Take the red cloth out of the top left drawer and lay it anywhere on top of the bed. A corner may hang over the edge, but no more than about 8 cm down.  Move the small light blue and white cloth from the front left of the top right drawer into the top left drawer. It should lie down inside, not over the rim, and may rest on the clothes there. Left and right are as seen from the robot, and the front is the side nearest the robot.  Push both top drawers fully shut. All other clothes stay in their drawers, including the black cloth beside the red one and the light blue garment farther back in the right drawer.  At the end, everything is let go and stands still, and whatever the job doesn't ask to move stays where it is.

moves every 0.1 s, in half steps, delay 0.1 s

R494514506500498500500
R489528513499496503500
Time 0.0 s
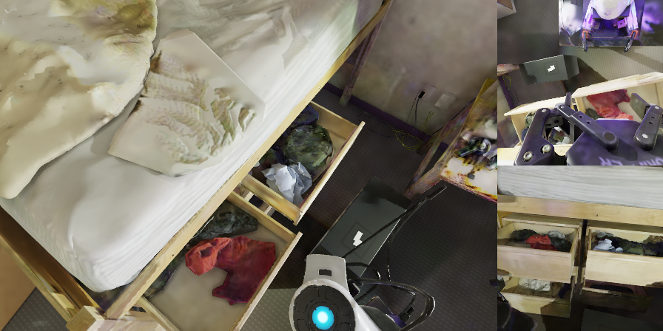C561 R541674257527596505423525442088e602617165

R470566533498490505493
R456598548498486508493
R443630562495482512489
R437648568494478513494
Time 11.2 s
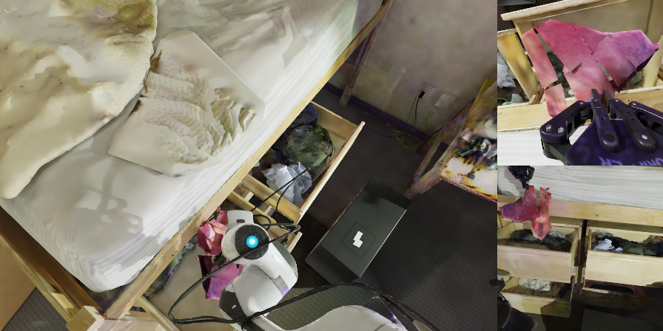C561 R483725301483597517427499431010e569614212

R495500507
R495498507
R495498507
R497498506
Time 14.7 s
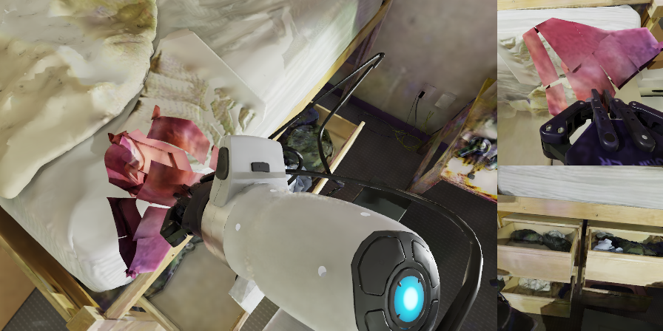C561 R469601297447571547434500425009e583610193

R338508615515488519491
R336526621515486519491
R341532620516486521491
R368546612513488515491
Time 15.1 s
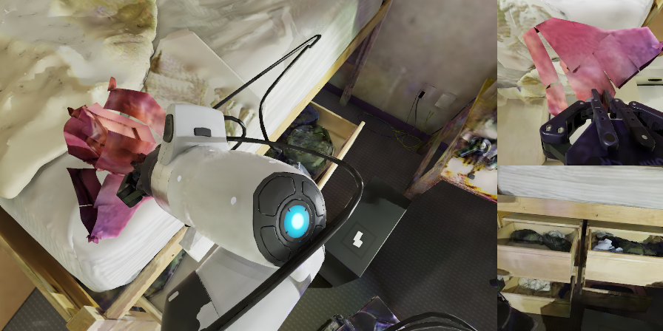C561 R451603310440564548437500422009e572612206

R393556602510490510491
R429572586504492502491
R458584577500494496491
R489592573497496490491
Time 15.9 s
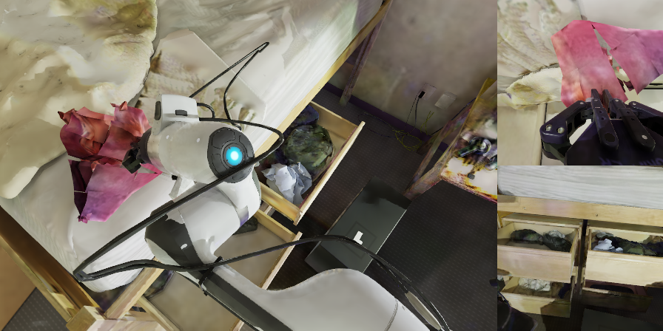C561 R437631338438564545440499420009e557623227

R561594571493504488491
R567594570492506486491
R570596566491506484490
R574598566491508484491
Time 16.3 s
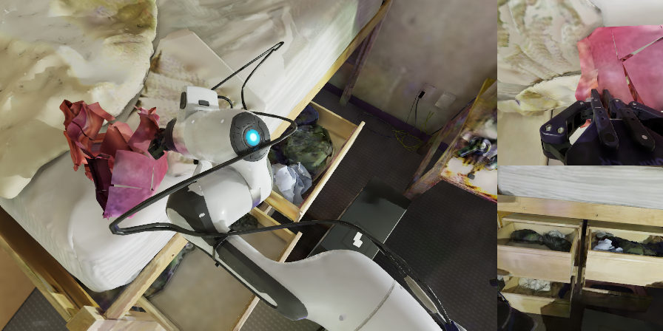C561 R446638350441566546438499422010e558625231

R576596565492508486491
R576582560493508488491
R573564555494508490491
R559544540494508494491
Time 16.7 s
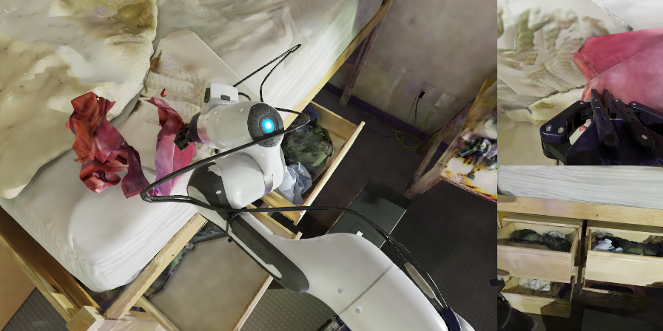C561 R457650362447570548433500426009e559627235

R546532529495506496491
R528522512
R512516500
R503514494
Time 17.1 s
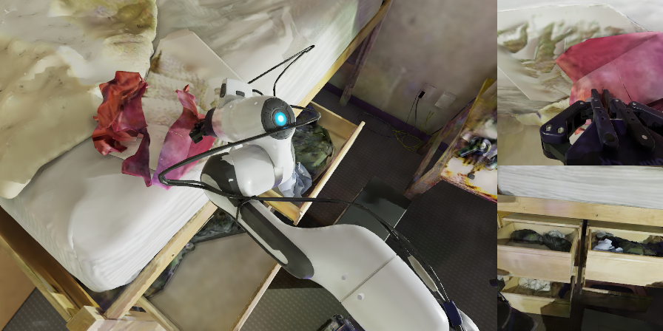C561 R464653368450571549430499429009e560628237

R500514491
R500514491
R500514491
R500512491
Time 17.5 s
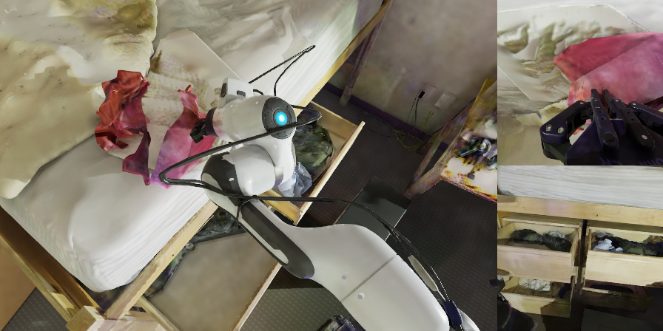C561 R464653368449571549430499429009e560628237

R501512493
R501510493
R502508495
R502504495
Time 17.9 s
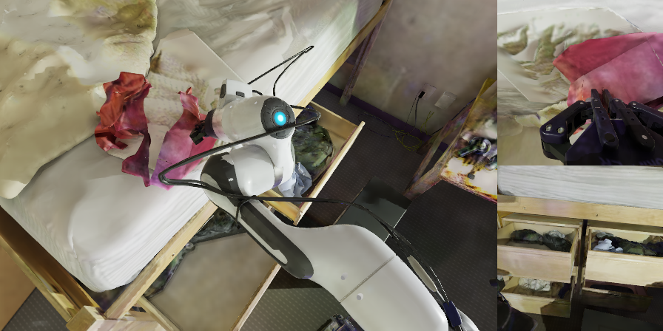C561 R464654367450572548431500428009e560628237

R502502496
R502502496
R502502496
hold
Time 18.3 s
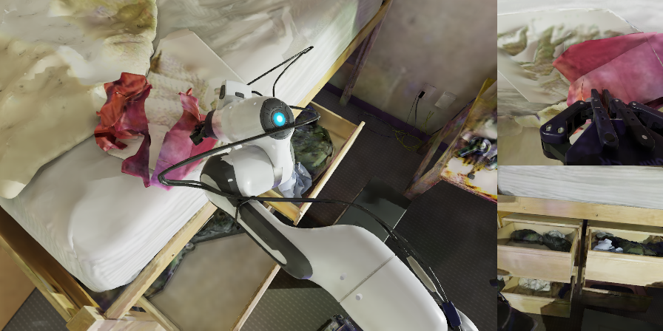C561 R464655367450572548431500428009e560628237

hold
R502498496
hold
hold
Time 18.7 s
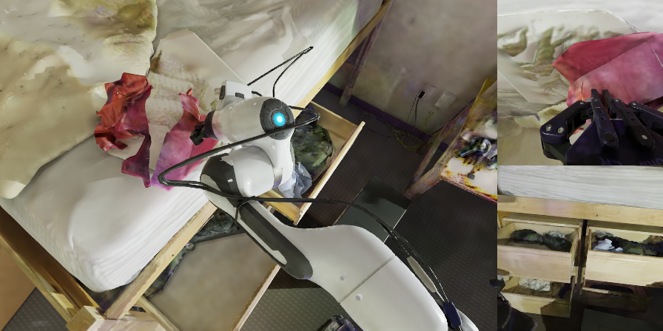C561 R464655367450572548431500428009e560628237

hold
hold
hold
hold
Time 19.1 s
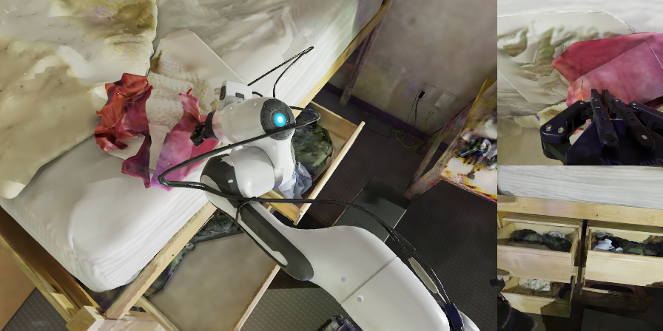C561 R464655367450573548431500428009e560627236

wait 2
R499500503500500500530
R499500503500500500530
R499500503500500500529
R499498503500500500519
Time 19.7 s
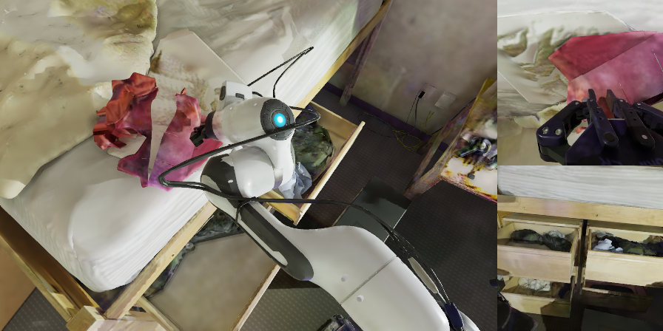C561 R464655367450573548431500428025e560627236

R499498503500500500509
hold
hold
hold
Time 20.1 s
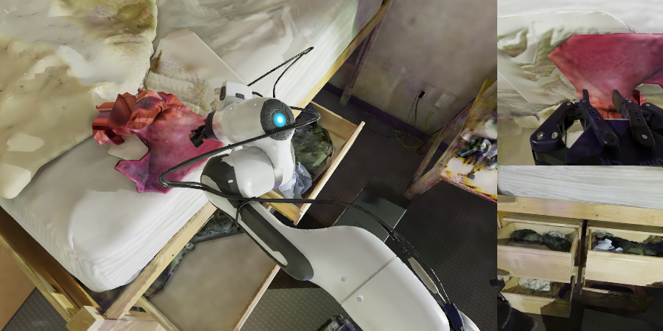C561 R464655367450573548431500428039e560627236

hold
hold
R499498503
R499496503
R499496503
R499498503
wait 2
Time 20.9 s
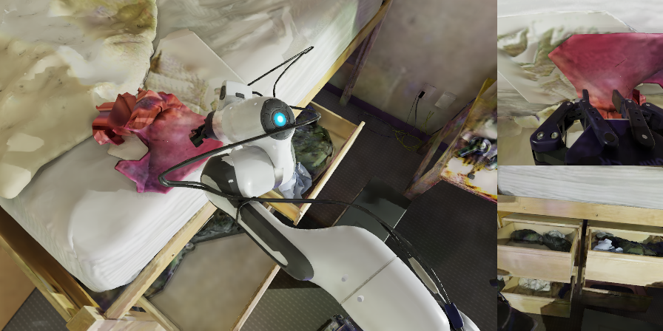C561 R465654367450573547431500428039e560627236

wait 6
R515498498500504500500
R532494491499506498500
R575486474495516496500
R615478455493524495500
R655474433489534493500
